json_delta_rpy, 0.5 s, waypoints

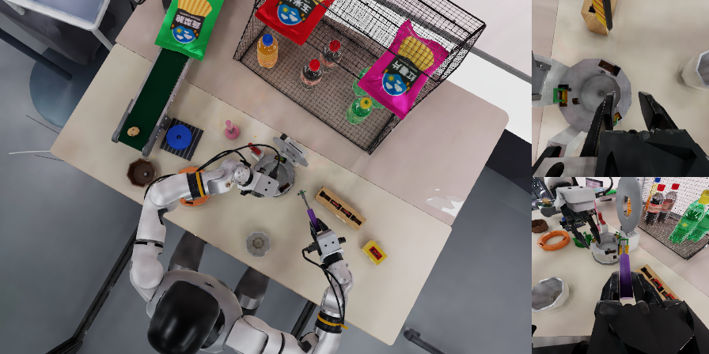R 310 -172 133, 55 67 -50, 78 -63 1, 16. L 332 -7 70, 4 -55 -83, -100 -7 0, 32. Camera 263 -42 1268, 8 4 -100, 47 -88 0

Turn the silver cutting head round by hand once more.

{"right": {"position": {"x": 16.3, "y": 34.4, "z": -15.3}, "rotation": {"roll": -0.5, "pitch": 1.0, "yaw": 14.5}, "grip": 0.00}, "left": {"position": {"x": -0.1, "y": -0.2, "z": -0.1}, "rotation": {"roll": 0.0, "pitch": -0.4, "yaw": 0.4}, "grip": 0.40}}
